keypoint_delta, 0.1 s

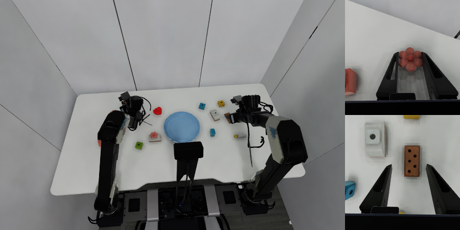R 309 815 549, -20 78 60, 95 0 31, 54. L -289 855 678, -51 34 79, 83 -1 55, 37. Camera 878, -1 83 56, 100 1 0

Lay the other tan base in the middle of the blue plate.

R504502498495498501504497503 L500500500488500492512500508
